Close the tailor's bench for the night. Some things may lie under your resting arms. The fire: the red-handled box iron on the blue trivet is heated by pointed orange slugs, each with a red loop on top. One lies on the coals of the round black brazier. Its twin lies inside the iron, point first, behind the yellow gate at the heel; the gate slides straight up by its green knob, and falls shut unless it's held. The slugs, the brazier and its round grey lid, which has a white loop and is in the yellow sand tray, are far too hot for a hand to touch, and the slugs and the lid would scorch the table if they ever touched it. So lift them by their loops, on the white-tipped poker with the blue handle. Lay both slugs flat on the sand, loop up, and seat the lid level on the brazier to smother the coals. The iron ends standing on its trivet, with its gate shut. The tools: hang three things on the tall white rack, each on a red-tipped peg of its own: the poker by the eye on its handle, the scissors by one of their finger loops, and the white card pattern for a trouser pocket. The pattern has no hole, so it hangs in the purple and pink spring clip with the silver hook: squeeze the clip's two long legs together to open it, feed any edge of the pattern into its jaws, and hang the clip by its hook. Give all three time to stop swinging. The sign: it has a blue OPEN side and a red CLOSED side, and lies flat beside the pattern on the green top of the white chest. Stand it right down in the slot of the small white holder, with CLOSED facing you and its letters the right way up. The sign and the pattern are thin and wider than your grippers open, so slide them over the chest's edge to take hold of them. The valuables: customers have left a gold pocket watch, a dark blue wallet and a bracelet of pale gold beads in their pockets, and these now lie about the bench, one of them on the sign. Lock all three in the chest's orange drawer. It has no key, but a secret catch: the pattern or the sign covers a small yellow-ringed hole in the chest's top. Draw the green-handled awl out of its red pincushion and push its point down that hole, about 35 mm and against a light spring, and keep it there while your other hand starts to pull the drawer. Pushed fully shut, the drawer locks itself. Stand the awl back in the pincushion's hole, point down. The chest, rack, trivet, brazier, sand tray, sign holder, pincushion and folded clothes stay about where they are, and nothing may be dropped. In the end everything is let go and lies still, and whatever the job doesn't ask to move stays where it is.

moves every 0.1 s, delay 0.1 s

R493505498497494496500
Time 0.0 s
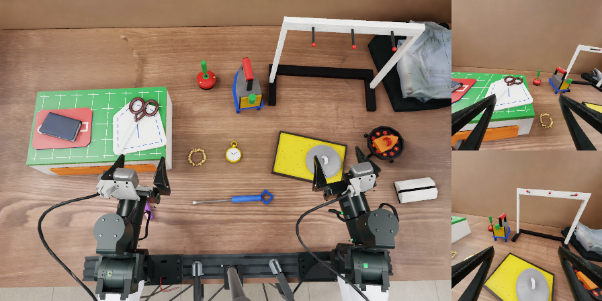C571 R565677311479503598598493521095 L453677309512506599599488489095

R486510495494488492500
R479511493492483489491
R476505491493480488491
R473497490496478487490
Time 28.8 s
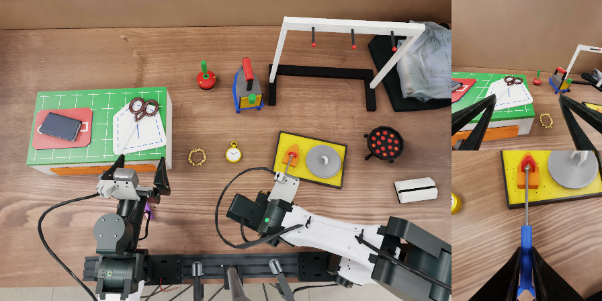C571 R535717290519587546593500462016 L453677309512506599599488489095

R498500494
R499500493502500500490
R499500493
R501500496
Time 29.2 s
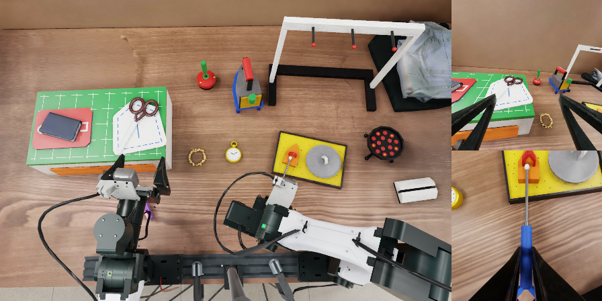C571 R534717288518587547593501463016 L453677309512506599599488489095

R503500499
R504500501
R504500501
R504500501
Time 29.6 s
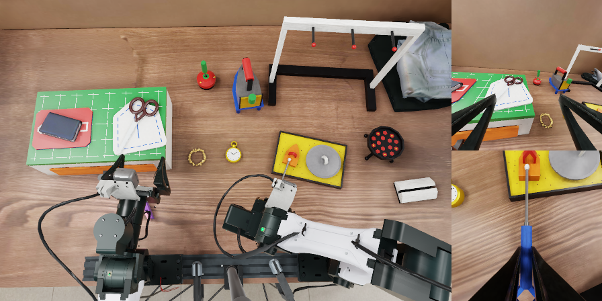C571 R533717287518587547593501462016 L453677309512506599599488489095

R504500501
R504500501
R504500501
R503500500
R503501500
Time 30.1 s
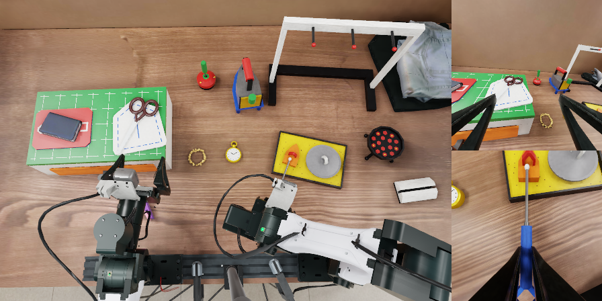C571 R534717287518586548593501462016 L453677309512506599599488489095

R502501499
R502501499
R502501499
R502501499
R502501499
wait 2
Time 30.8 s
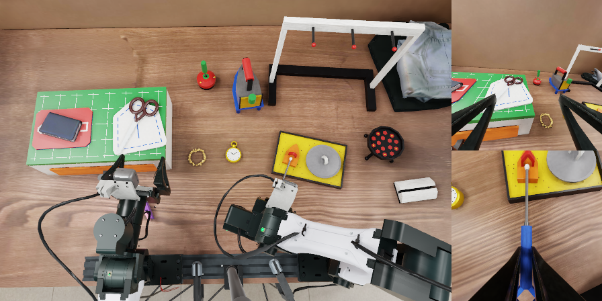C571 R534717287519586548593501462016 L453677309512506599599488489095

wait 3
R497496493
R493492486499500500490
R491478490498504501490
R487464498497509503490
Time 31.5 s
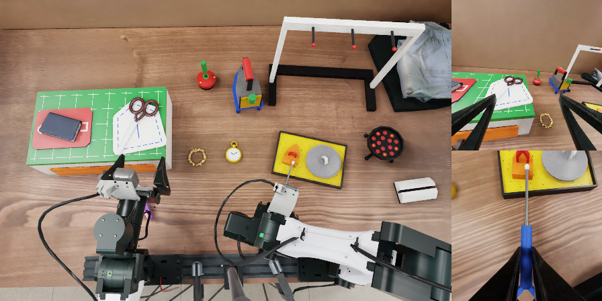C571 R536716283524585546593494463016 L453677309512506599599488489095

R483462508495515503490
R483468514493519502490
R487478519491522499490
R491485519490523496490
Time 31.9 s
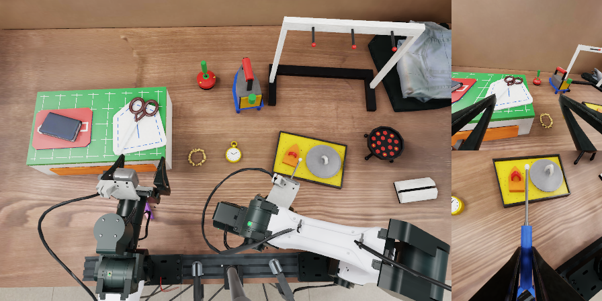C571 R535704285534586538587487452016 L453677309512506599599488489095

R492490519490523495490
R491494519490523496490
R491499519490523496490
R492503518490524495490
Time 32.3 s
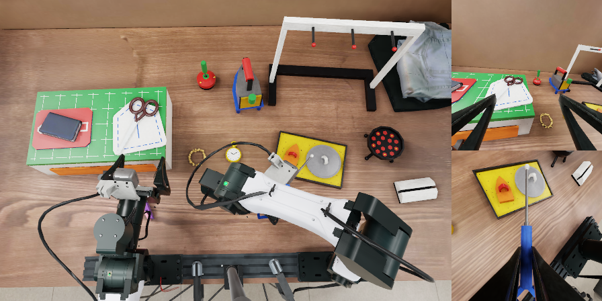C571 R535700291551584519571472436016 L453677309512506599599488489095

R493508519490522494490
R494512520491521494490
R495510514494515498490
R495512508496511501490
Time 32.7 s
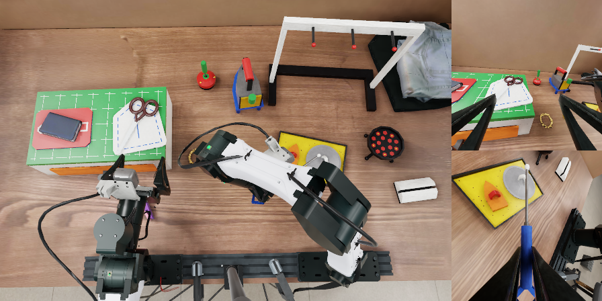C571 R535702297563578500553457427016 L453677309512506599599488489095

R494512504498508502490
R495514504498507501490
R495515504498507501490
R494514505498507502490
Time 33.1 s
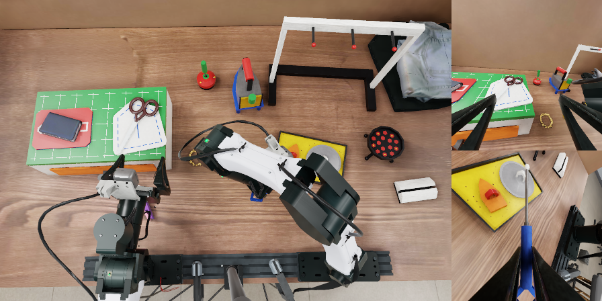C571 R535705298565576495548454425016 L453677309512506599599488489095

R493513506499506503490
R493513506499506504490
R494513506499506503490
R494511505499506503490
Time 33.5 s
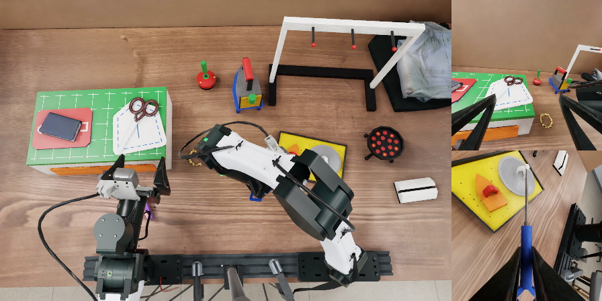C571 R535708298565575492546453425016 L453677309512506599599488489095

R494509505500505503490
R493506505500505504490
R494506505500504504490
R494505504500504504490
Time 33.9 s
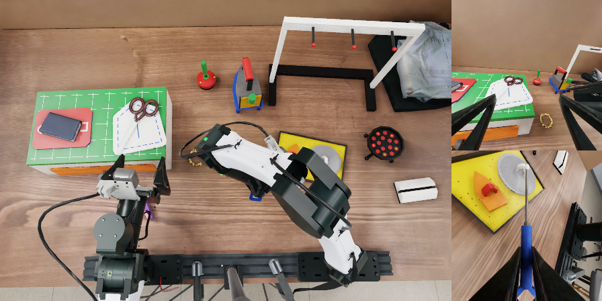C571 R535709299565575491545452424016 L453677309512506599599488489095

R494505504500504504490
R496504503499504502490
R497503501
R499502500
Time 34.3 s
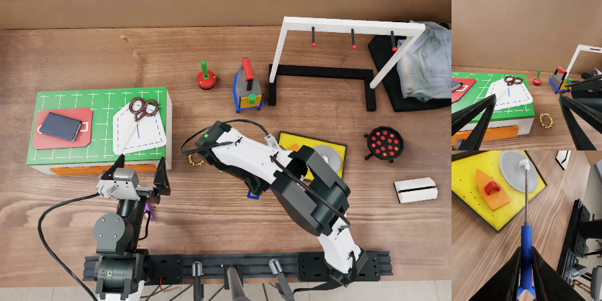C571 R534710300563577489544453423016 L453677309512506599599488489095

hold
hold
hold
hold
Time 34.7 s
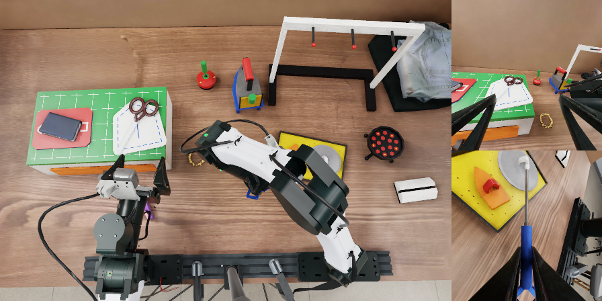C571 R533710299563577488543453423016 L453677309512506599599488489095

R501505501
R501510501
R502512500
R504510498
R507508498
R510508498498499498490
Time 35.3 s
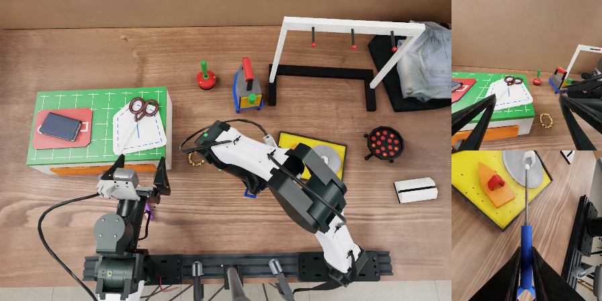C571 R532713301561578489544455422016 L453677309512506599599488489095

R511507497497498498490
R512506497497498497490
R513505497497498497490
R513504498498498497490
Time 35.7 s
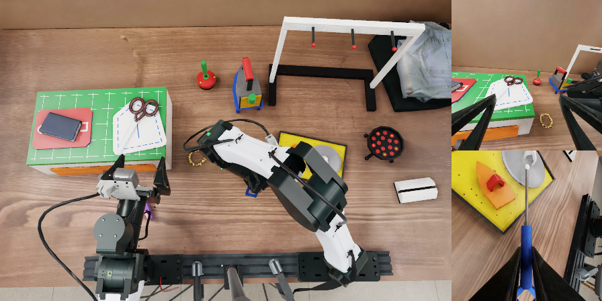C571 R533715301561579489543456421016 L453677309512506599599488489095

R512503497498498497490
R509502497498497498490
R508501497498497498490
R507500497498496498490
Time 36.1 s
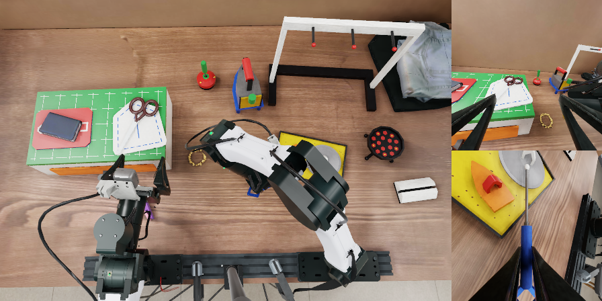C571 R535715301561579488542455421016 L453677309512506599599488489095

R507500497498497498490
R505499499499497498490
R503498500
R502498501
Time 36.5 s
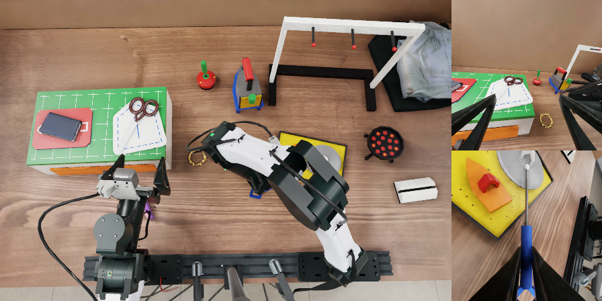C571 R536716301562577487542453423016 L453677309512506599599488489095

hold
hold
hold
hold
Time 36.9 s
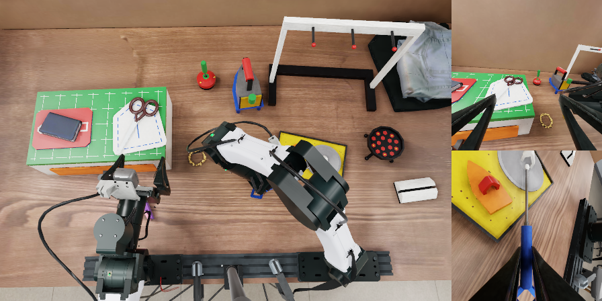C571 R537716301563577488543453423016 L453677309512506599599488489095

hold
R501499502
R503499503501502501490
R506498505
R507498507500503501490
R507498507
R507498507500502501490
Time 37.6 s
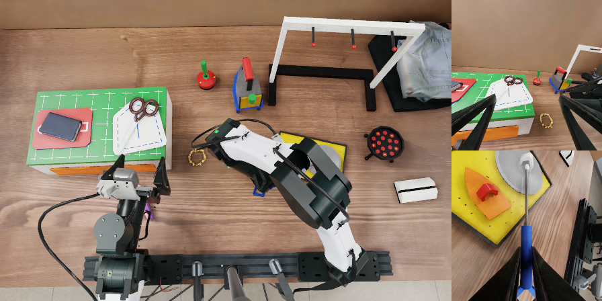C571 R539716302563577486541453422016 L453677309512506599599488489095

R506498508501502502490
R506497508
R504498506
R504498505500501501490
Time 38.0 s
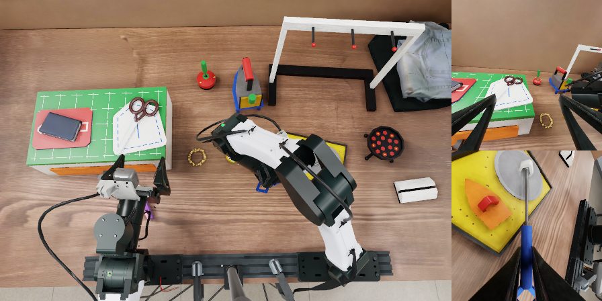C571 R541715304562577485540453421016 L453677309512506599599488489095

R505499505500502501490
R506499506
R506499507501503501490
R503499505
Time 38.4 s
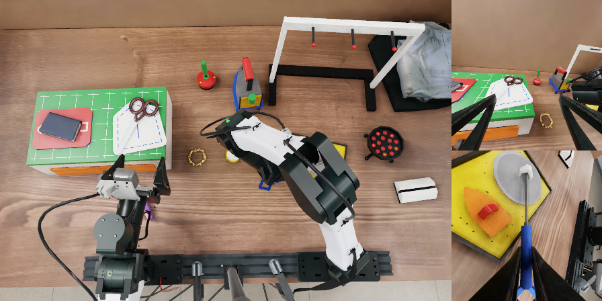C571 R543715305561577483538453421016 L453677309512506599599488489095

R501499504
R499499503
R499499503
R498499503
R498499503
R499499503
R499499502
R499499502
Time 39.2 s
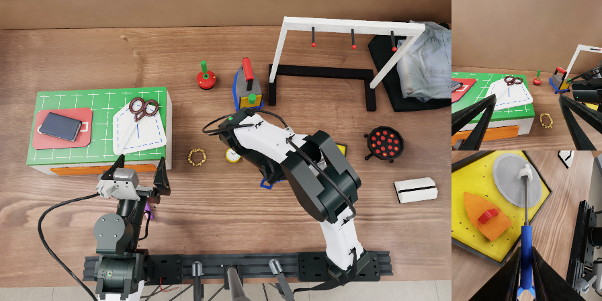C571 R544715306561578483537453420016 L453677309512506599599488489095

R498499501
hold
hold
hold
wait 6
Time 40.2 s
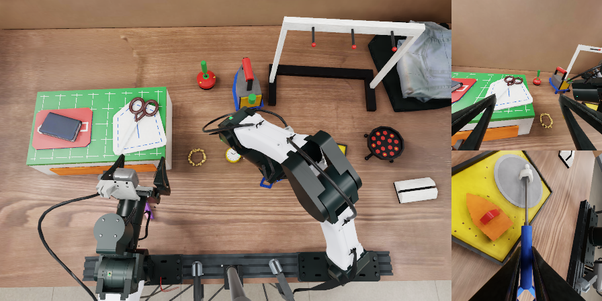C571 R544715306560578483537454420016 L453677309512506599599488489095

hold
R503497501500500499490
R506494502501500497490
R505484502502499494490
R504475500503499491490
R503480501504500493490
R501489502504500495490
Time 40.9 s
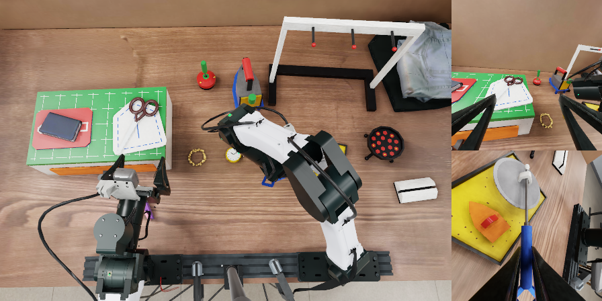C571 R545711307564575483536452420016 L453677309512506599599488489095

R501494500503500497490
R502496499502500497490
R502496498501500497490
R502496498501499497490
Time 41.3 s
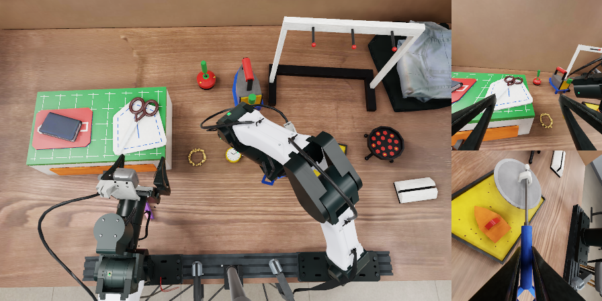C571 R544709308564575485535454418016 L453677309512506599599488489095

R502497498
R501498499
R502499499
R501499499
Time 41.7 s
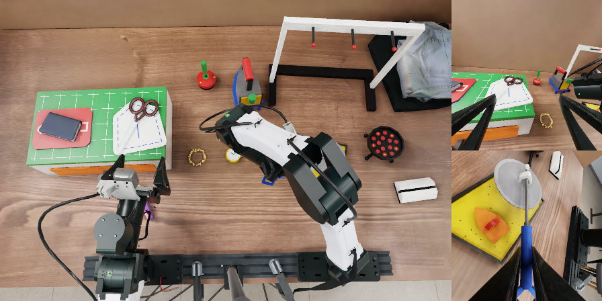C571 R545709307566574486534454418016 L453677309512506599599488489095

hold
hold
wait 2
R517489502504499502490
R533477504508498505490
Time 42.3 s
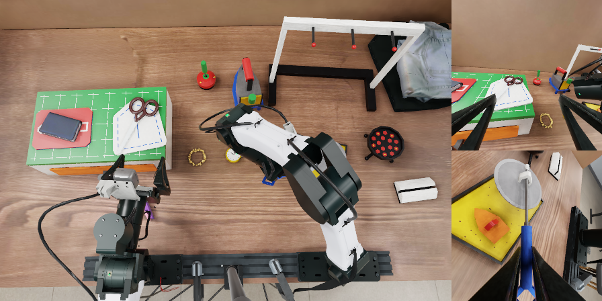C571 R545708307566574487534454418016 L453677309512506599599488489095

R542473507511496506490
R546476510510495506490
R540485508507494503490
R540490506505493502490
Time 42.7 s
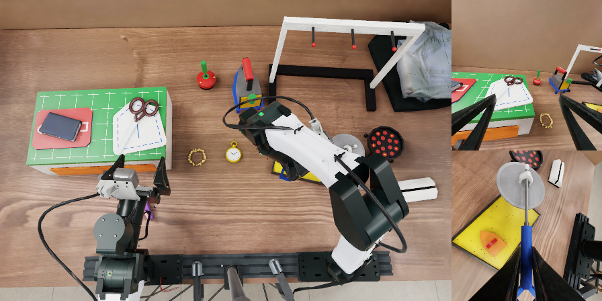C571 R556699309559581499539471412016 L453677309512506599599488489095

R541492507506492502490
R540492506506492502490
R542494506506492501490
R544498507506491502490
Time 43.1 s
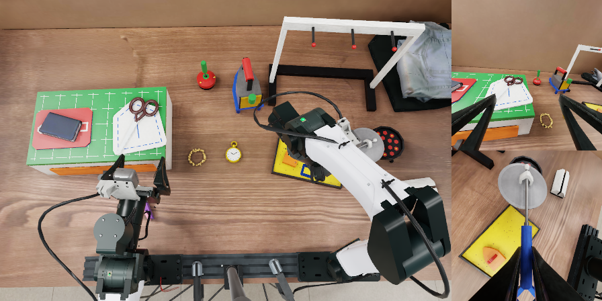C571 R568695310553584511543485411016 L453677309512506599599488489095

R542500505504491501490
R539505503503490500490
R533510503502490500490
R528513502500491500490
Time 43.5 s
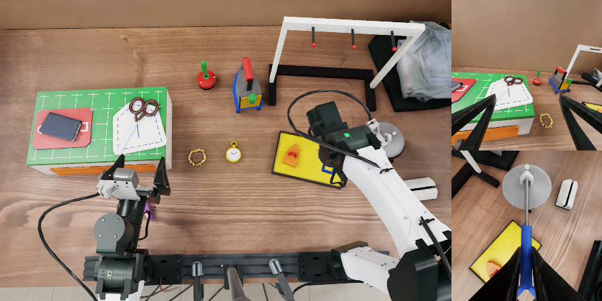C571 R581694313548584524546499411016 L453677309512506599599488489095

R522513501498492501490
R513511502497493501490
R507513501497494501490
R502515502498495501490
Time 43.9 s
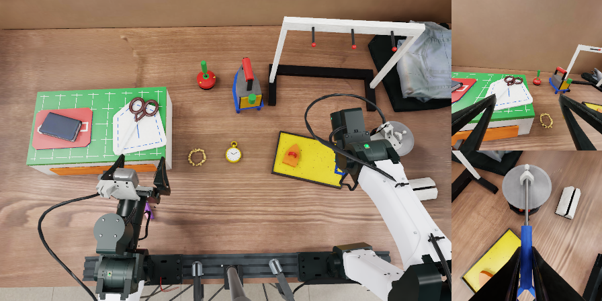C571 R588696313547584528550501413016 L453677309512506599599488489095

R502516502498497501490
R502515502498498501490
R503515502
R503517501
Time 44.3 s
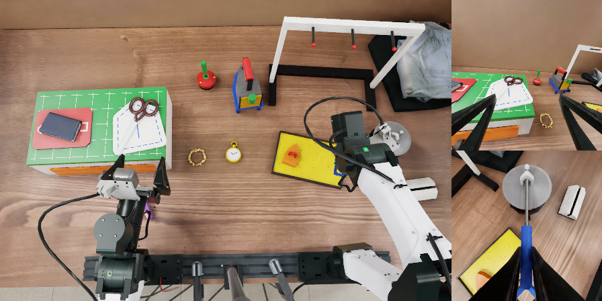C571 R588698313546584530552502415016 L453677309512506599599488489095

R502517501497498500490
R502514502497499500490
R502512502497499500490
R502510502
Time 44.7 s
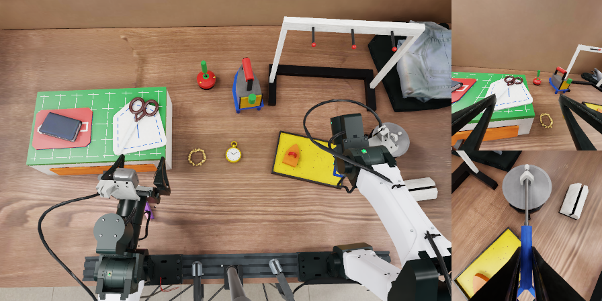C571 R588700313546584530552502415016 L453677309512506599599488489095

R502509502
R502510501
R502509501
R502508500497499501490
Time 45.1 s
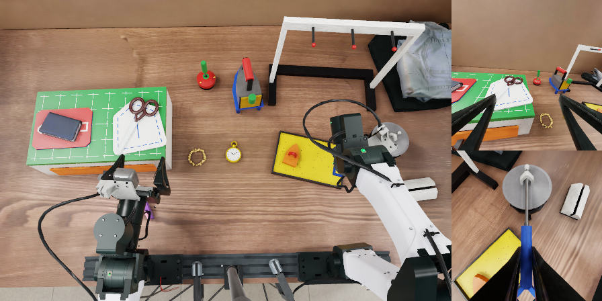C571 R588701313546584530552501415016 L453677309512506599599488489095

R501505500
R500502501
hold
hold
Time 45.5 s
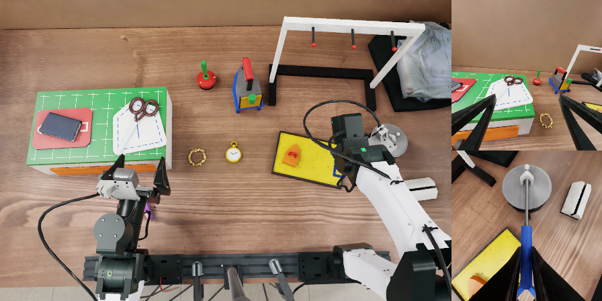C571 R588703313545585528553500415016 L453677309512506599599488489095

hold
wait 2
R500502500
R499504500
R499506499
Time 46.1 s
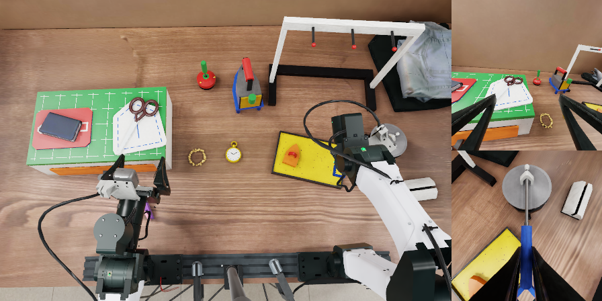C571 R588703314545585529553500415016 L453677309512506599599488489095

R499507497
R499508498
R499508498
R499508499
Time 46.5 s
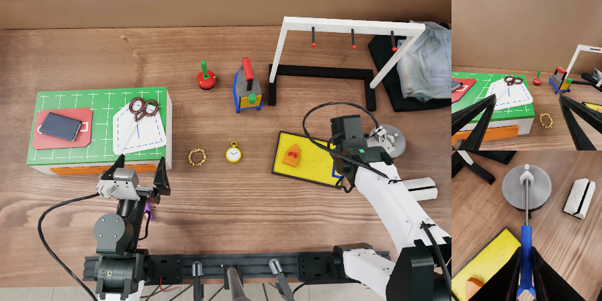C571 R588705313545585529553500415016 L453677309512506599599488489095

R499508499
R499506499
R499504497
R499503497
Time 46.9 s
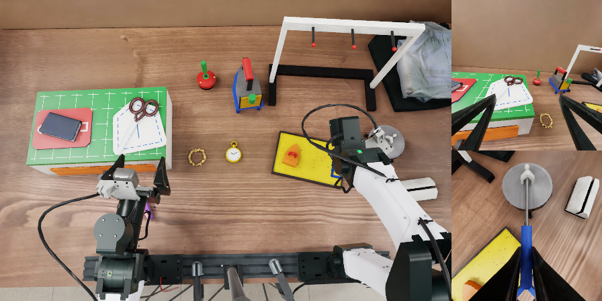C571 R588707314545585529553501415016 L453677309512506599599488489095

R499502498
R499502498
R499502498
R499502498
R500501498
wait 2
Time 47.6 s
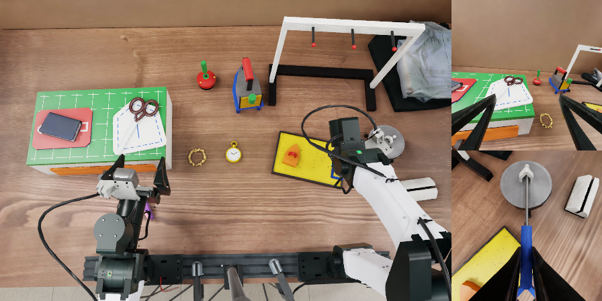C571 R588707313545585528553500415016 L453677309512506599599488489095

hold
R497500499
R494500498
R492500498500499500490
R492500497
R495500497
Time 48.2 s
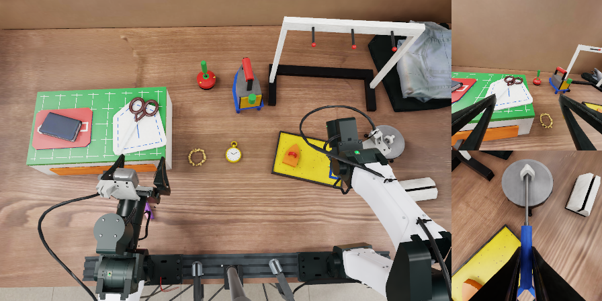C571 R587707313545585529553501415016 L453677309512506599599488489095

R498499498
R499499498
R499499498
R499499499
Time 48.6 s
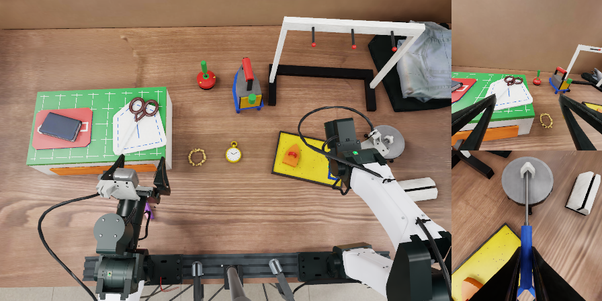C571 R586708313545585528553500415016 L453677309512506599599488489095

hold
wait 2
R497498499
R495498497
R493498496501501500490
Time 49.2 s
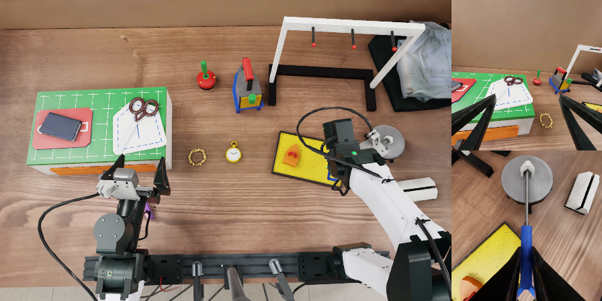C571 R586708312545585528554499416016 L453677309512506599599488489095

R493498496502503500490
R493498496502503500490
R494498497502503501490
R495498498502502501490
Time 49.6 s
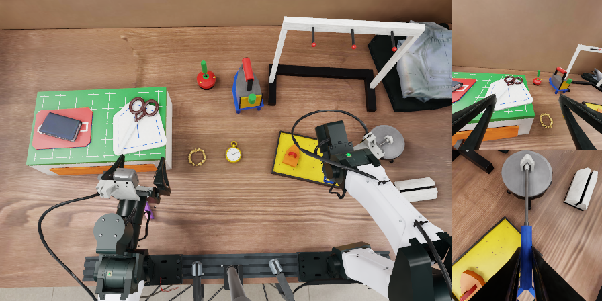C571 R583707310545585527553499415016 L453677309512506599599488489095

R495498498
R494499497501500500490
R495499497
R497499498
